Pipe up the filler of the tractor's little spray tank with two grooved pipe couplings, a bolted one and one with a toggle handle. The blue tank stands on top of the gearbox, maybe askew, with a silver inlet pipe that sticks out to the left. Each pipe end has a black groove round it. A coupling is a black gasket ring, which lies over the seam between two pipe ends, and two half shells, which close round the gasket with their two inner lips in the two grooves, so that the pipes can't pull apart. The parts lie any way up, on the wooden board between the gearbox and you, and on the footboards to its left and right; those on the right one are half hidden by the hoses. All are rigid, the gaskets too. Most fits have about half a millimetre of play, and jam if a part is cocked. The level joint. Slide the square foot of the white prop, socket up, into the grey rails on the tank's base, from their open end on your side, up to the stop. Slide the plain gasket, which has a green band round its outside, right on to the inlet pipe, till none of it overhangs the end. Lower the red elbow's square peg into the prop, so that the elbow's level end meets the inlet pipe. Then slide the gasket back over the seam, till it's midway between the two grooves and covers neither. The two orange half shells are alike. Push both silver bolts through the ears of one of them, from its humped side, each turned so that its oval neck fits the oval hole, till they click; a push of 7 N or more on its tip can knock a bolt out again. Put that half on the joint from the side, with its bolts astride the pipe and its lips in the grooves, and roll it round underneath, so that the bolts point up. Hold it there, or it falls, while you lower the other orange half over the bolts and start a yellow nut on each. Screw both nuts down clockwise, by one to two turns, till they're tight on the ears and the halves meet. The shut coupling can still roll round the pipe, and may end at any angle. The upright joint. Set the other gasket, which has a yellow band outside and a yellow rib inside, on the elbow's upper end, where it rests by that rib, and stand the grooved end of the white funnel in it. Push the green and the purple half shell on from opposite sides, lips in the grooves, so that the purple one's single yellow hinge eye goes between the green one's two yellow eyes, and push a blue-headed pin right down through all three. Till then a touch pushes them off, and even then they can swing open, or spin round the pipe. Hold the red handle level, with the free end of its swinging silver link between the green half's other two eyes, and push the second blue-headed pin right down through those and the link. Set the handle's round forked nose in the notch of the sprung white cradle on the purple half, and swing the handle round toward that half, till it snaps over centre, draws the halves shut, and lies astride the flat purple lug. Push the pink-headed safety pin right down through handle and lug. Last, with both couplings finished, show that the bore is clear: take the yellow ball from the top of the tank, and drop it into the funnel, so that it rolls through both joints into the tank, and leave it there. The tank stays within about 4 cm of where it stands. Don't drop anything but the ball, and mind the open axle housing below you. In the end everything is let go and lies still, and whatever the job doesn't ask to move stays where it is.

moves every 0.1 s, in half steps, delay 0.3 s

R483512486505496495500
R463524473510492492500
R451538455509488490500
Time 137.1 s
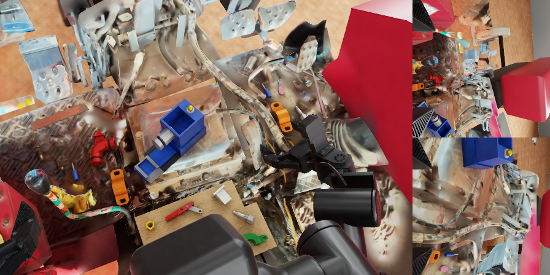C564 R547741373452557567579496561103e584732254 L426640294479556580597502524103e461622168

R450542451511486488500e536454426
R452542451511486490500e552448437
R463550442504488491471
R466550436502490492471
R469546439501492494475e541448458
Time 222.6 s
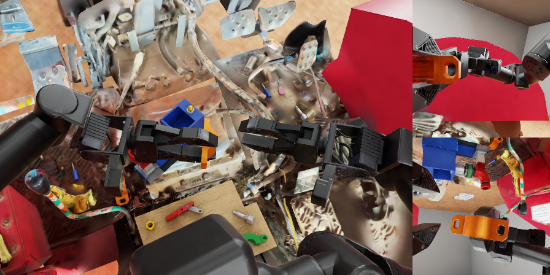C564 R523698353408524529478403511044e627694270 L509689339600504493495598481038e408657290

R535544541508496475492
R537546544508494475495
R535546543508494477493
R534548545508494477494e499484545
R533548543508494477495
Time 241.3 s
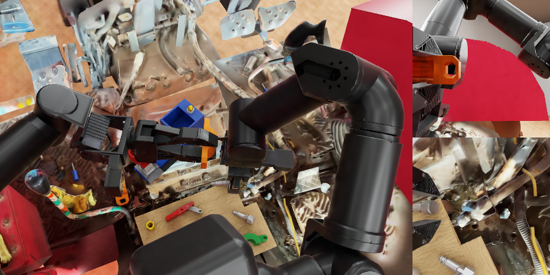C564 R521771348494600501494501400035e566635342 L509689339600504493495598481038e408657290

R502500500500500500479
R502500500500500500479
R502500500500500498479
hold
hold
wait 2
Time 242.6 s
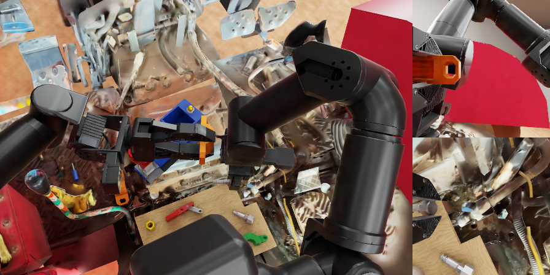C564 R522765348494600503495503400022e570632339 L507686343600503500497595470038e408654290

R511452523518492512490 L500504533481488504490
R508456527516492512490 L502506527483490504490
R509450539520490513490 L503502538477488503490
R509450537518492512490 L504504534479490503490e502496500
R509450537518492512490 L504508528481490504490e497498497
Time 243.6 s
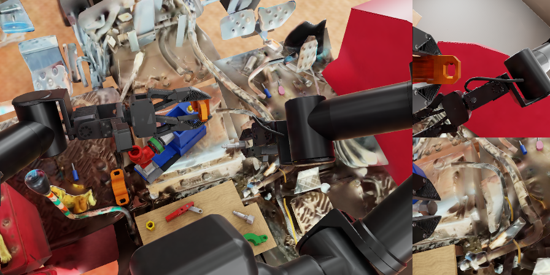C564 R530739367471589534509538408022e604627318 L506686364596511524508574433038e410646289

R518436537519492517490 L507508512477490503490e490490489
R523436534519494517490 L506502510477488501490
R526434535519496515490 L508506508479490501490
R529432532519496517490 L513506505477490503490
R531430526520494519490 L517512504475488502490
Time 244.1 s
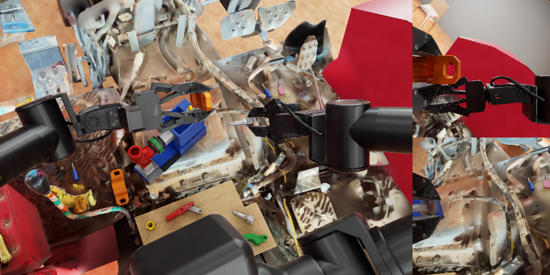C564 R534724376456578544510553416022e617629302 L507689369593520531515557420038e410642288

R528442521517496514490 L519508498479492503490
R521440513519496517490 L526510502477490503490
R512428503523494522490 L538510503473486502490e510486500
R512450501515498516490 L533508498481492502490e504496501
R499460494513498513490 L530498497490496500490
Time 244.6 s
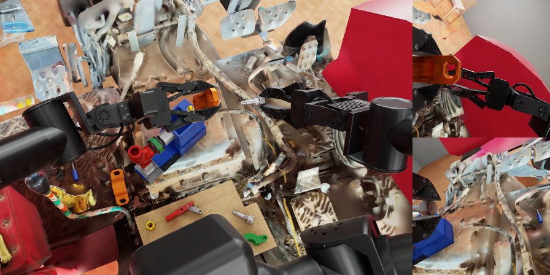C564 R538708381442562553505568427022e620625287 L510692372589528536524539411038e412637287

R484456488517496514490 L524504504490494500490
R483462484513496513490 L527504498490494500490
R485472486510496511490 L521502499492496500490
R484478488506496508490 L511500498e494510501
R483484486504498507490 L504498499e486516499
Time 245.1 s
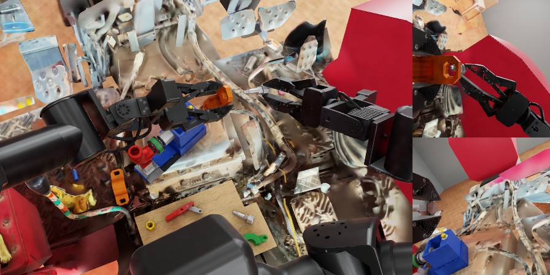C564 R538696380433545559497578437022e621624279 L517694372586534539531526409038e414635288

R484486488505498505490 L500496502
R486490488503498503490
R488490491503498503490
R488492491503498503490
R487492493503498505490 Le488514499
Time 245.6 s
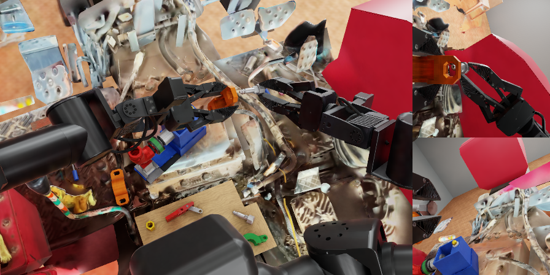C564 R535692378430539560494580441022e622624277 L519695372585535538531524408038e414636288

R486490490503498505490 Le486516499
R489494493
R493496494
R497498497
R497498497
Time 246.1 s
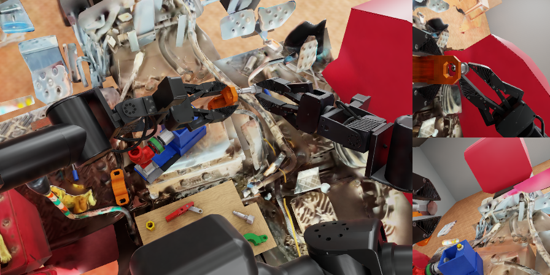C564 R533691376429536560492581442022e622624277 L519694372586535538531525408038e413638288

R497498497
R497498497
R497498497
hold
hold
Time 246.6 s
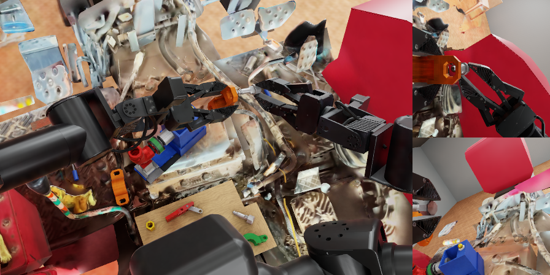C564 R533691376428536560492581442022e622624277 L519694372585535538531525408038e413638288

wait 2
R494500499501498502490
R491500496501494506490
R495504497499496504490
R501504502
R498502500
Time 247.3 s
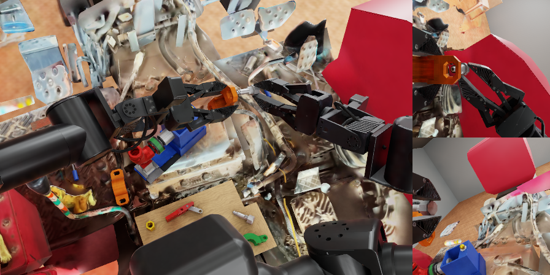C564 R531690375426533558492582443022e622625277 L519694372585535538531525408038e412638288

R495500497
R494500499
R498498500
R499498498
R500498498
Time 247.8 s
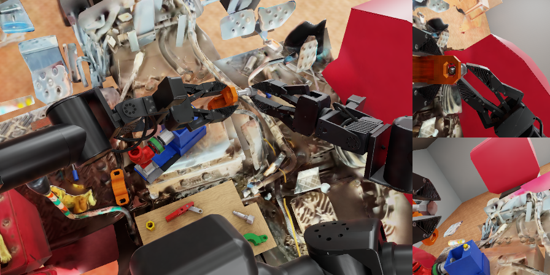C564 R530690375426533558492582443022e622625277 L519694372585535538531525408038e412638288

hold
R500498500
R498498500
R496500499
R496502499
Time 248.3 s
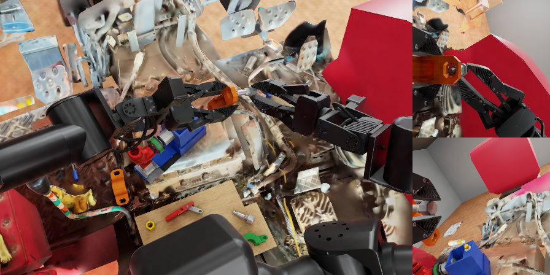C564 R530690375426533558492582443022e622625277 L519694372585535538531525408038e412638288

R498504500
R498506500
R496502499
R497500497
R495498497
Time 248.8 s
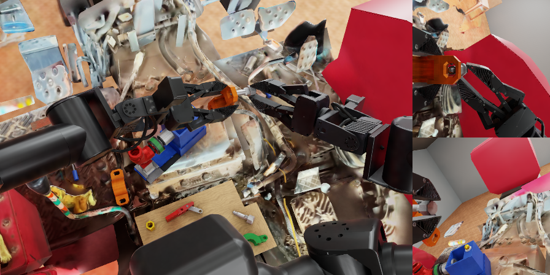C564 R529690374426533559492582443022e622625277 L519694372585535538531525408038e412638288

R495498497
R495500497
R495500497
R493498496
R491496496
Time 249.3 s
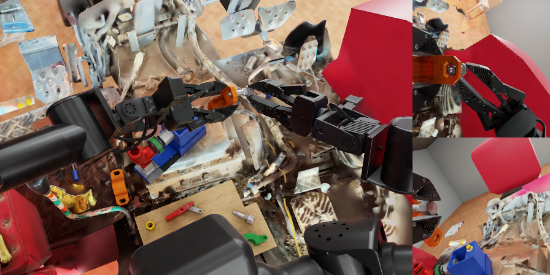C564 R528689374426533558492582443022e622625277 L519694372585535538531525408038e412638288

R489496495
R489498495
R489498495
R489498495
R493498496
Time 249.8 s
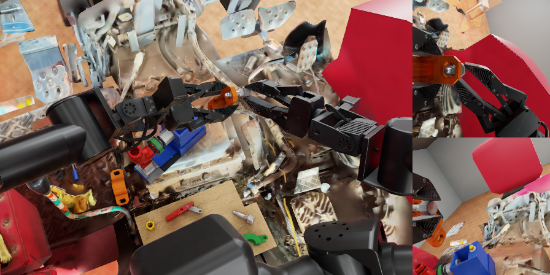C564 R526688373426533558492582443022e622624277 L519694372585535538531525408038e412638288

R495500497
R496500499
R494500499
R493500496
R493500496
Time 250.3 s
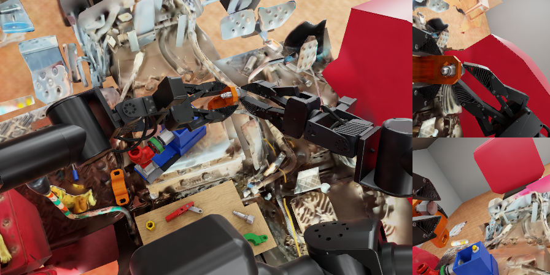C564 R524687372426533558492582443022e621624277 L519694372585535538531525408038e412638288

R493500496
R493500496
R493498496
R491498496
R489498493e493488504
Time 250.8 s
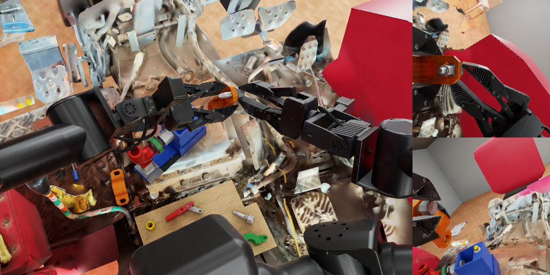C564 R523687371426534559492582443022e621623278 L519694372585535538531525408038e412638288

R491498494e493490504
R495500495
hold
hold
hold
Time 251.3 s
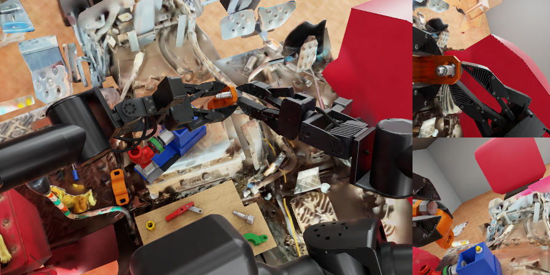C564 R521686371426533559492582443022e620622278 L519694372585535538531525408038e412638288

R498502500500498502514
R498502500500498500508
R498500500500500500506
hold
hold
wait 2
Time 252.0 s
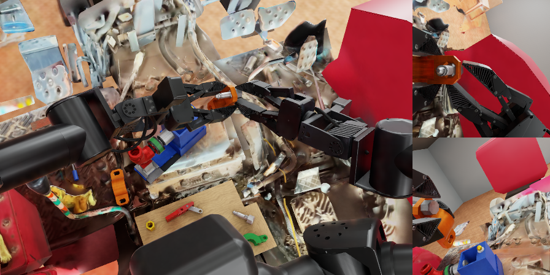C564 R521686370426533558492582443029e620622277 L519694372585535538531525408038e412638288

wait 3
R510496494
R517492488
R527490480
R531488473
R527494480485506492500
R520500486475510486500
R507506487474510481500e444440476
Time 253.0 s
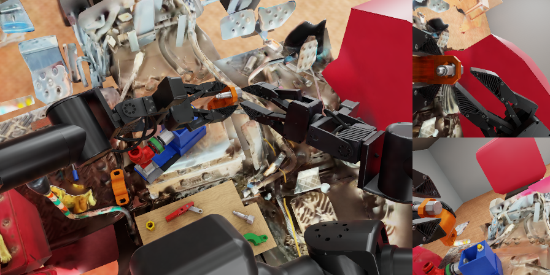C564 R526684367426533558492582443029e617618271 L519694372585535538531525408038e412638288

R505518487472512481500e439438489
R504534484472512479505
R502540484472512479505
R501550480472512479506
R501556480474514479500
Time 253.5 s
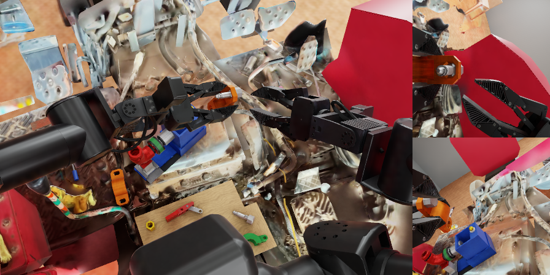C564 R530687364439557555493566425030e606607265 L519694372585535538531525408038e412638288

R502568476472514481500
R503576472472514479500
R501548480482508488500
R501546480484506488500
R504560474480512487500
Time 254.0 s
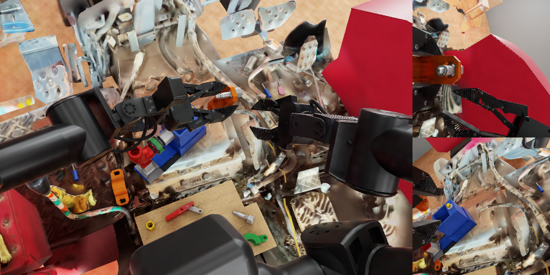C564 R531702360458578546490546412036e592597272 L519694372585535538531525408038e412638288

R503554478482510488500e475494552
R504556474482510488500e485500554
R501560471482510488500
R502562467482510488500
R506560466482510488500
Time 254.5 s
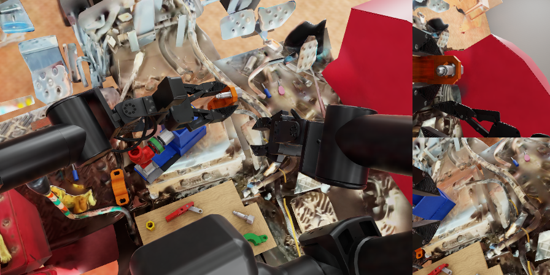C564 R533714355471588538485535407036e582593283 L519694372585535538531525408038e412638288

R507564463480512487500e477514571
R507564463482512488500e484522576
R500564459482510489500
R503564455480512489500
R505562456480512487500
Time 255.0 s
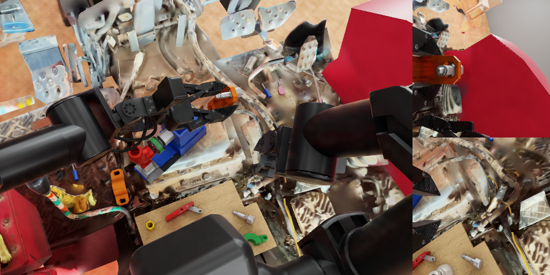C564 R535730346484595526477523405036e573595298 L519694372585535538531525408038e412638288

R504562458482512488500e471538575
R503562455483512486500e479548579
R496560450480512489500
R493558453482510489500
R495552460484510488500
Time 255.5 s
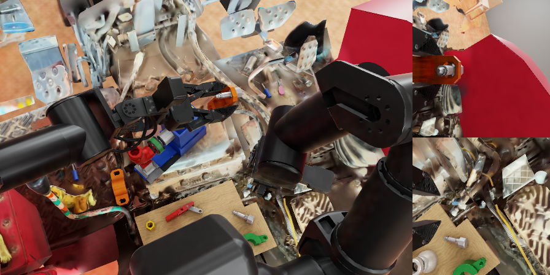C564 R536745336498599513467512406036e564602314 L519694372585535538531525408038e412638288

R496544464486510488500e483552553
R496536472490508491500e502550550
R491526477492504498500
R492520482495504497500
R494518484495504497500
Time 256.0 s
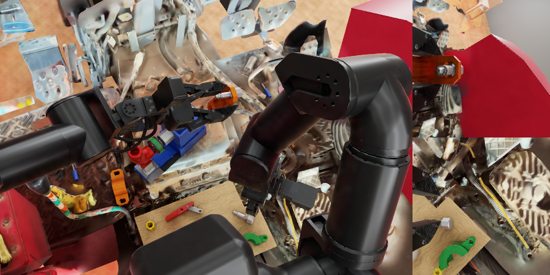C564 R536756327508600500459504409036e556612327 L519694372585535538531525408038e412638288

R493516488495502497500e506530524
R494512490497504497500e515530524
R491512487496504499500
R495512488496502499500
R496512491497502497500
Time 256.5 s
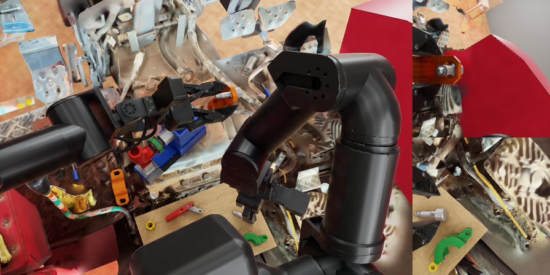C564 R535760324512599497456502410036e555619333 L519694372585535538531525408038e412638288

R496510491497504497500e504522515
R497506495e513520513
R495504495
R496502499
hold
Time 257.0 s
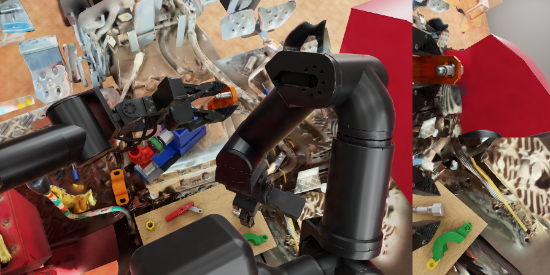C564 R534763322514599494455501411036e556623336 L519694372585535538531525408038e412638288

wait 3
R504512501
R511526505500498500500
R512530503
R509528498
R507528498e506532518
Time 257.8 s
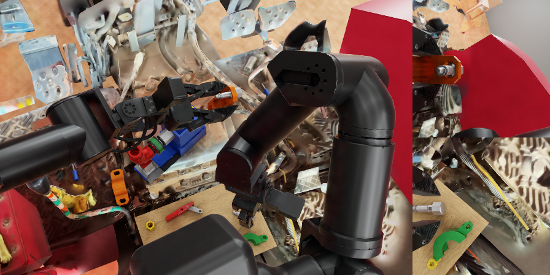C564 R535765322513599494455500411036e557625337 L519694372585535538531525408038e412638288

R507528498e506534516
R501520494
R501514496
R501504502
R504496507
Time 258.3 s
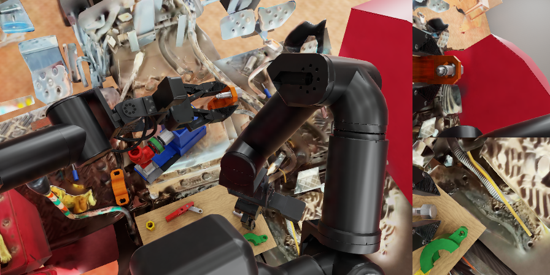C564 R536772322513599493455500411036e557631340 L519694372585535538531525408038e412638288

R506494510
R503494511
R503492511
R503492511
R502484509
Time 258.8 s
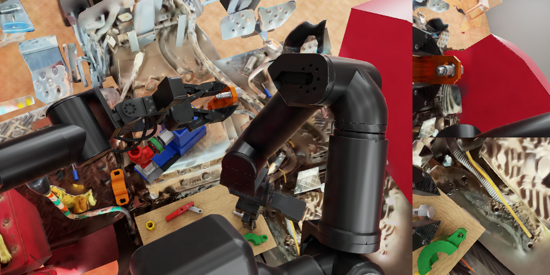C564 R537771323513599493455500411036e558631340 L519694372585535538531525408038e412638288

R499474506
R494472501500492500500
R489474495500482500500
R489474493500476500500
R489474493500476500500e498486491
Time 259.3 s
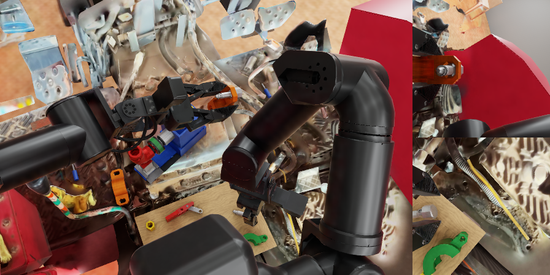C564 R537767324514599494457500410036e559628339 L519694372585535538531525408038e412638288

R493484496500486500500e503494497
R494494499
hold
hold
R505510503500496500500
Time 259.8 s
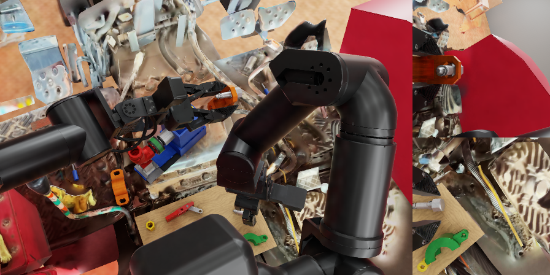C564 R535763323515599496470500405036e557625337 L519694372585535538531525408038e412638288

R508522508500494500500
R508530502
R504528499
R505520497
R504516499
R504514501
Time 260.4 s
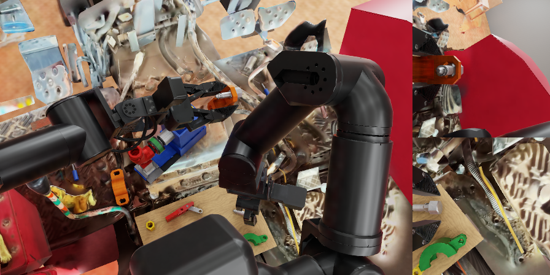C564 R536767324514599496472500404036e557628339 L519694372585535538531525408038e412638288

R504514501
R504514501e506518508
R504512501e506516508
R502510499
R502510500
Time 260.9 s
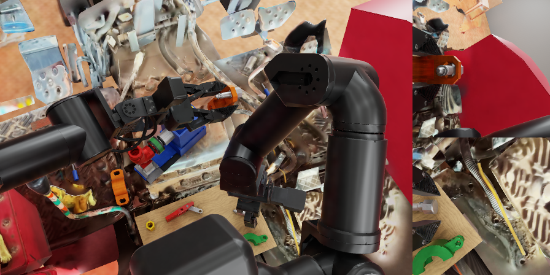C564 R537771324515599496473501404036e556631341 L519694372585535538531525408038e412638288

R500506502502500500464
R501504502502500500464
R500502500500500500474
R502500499498500500479
R502500499500500500479
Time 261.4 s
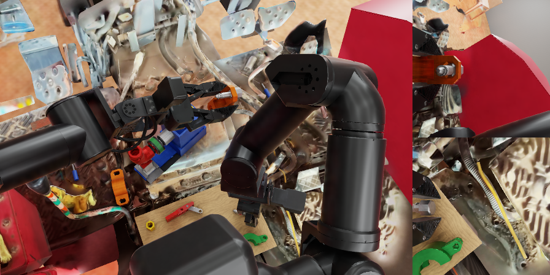C564 R536772325514599497472501404022e557633342 L519694372585535538531525408038e412638288

R502500499500500500479
hold
hold
hold
hold
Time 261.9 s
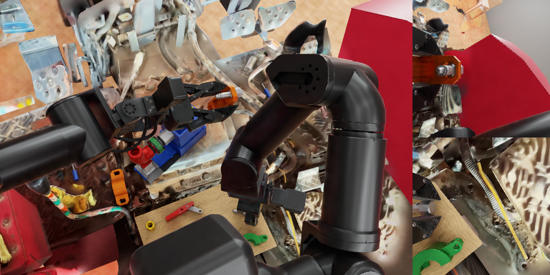C564 R537772324514599497472501404022e558632341 L519694372585535538531525408038e412638288

R500482498 L500502500494494499490
R500466498 L500504500486490497490
R497460505507496506490 L500508498479484495490
R495462511514494512490 L498510501473478491490
R494476515520494519490 L499514498471480491490
R493488521525492525490 L499516498473480491490
R495492519525492525490 L498518500473478491490
R494492523525492523490 L499524498471478491490e491518502
